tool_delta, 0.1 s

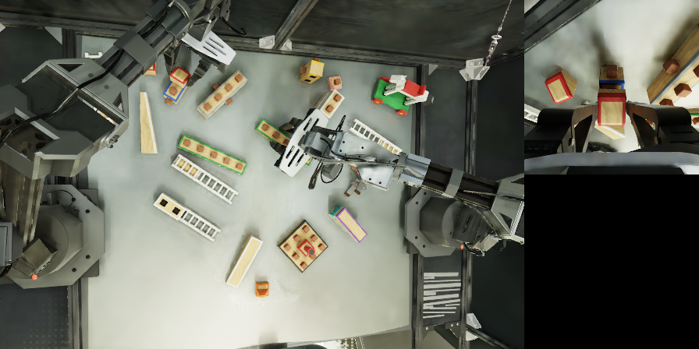R 212 698 64, -22 97 14, 55 0 84, 31. L -13 652 182, -24 87 -44, 87 0 -49, 31. Camera 711, 24 97 -4, 97 -24 0

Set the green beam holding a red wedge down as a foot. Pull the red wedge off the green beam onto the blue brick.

R500500500500500500469 L501504501500500500469
